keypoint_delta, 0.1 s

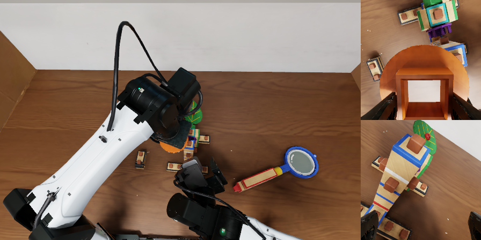R 51 595 173, 0 43 90, 87 -44 21, 78. L -32 507 233, 8 98 19, 92 0 -38, 44. Camera 754, -2 87 49, 100 2 0

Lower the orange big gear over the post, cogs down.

R506516486504484515492447513 L545486495453497537532497495
